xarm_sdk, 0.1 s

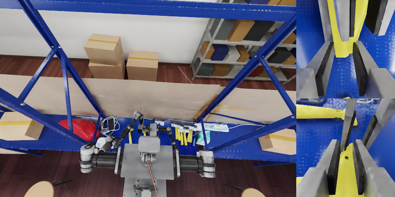R 369 53 40, 2 96 -29, 100 1 9, 11. L 380 84 27, -12 5 -99, -99 8 12, 16. Camera -87 15 1464, 53 0 -85, 4 -100 2
right.set_servo_cartesian([368.5, 53.0, 40.1, 163.0, -72.5, 106.8])
right.set_gripper_position(113)
left.set_servo_cartesian([379.7, 84.5, 27.3, 173.1, 2.1, -94.9])
left.set_gripper_position(169)

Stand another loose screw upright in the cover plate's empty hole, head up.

right.set_servo_cartesian([369.4, 50.7, 41.0, 161.9, -72.5, 107.9])
right.set_gripper_position(109)
left.set_servo_cartesian([379.7, 84.6, 27.3, 173.1, 2.1, -94.9])
left.set_gripper_position(153)
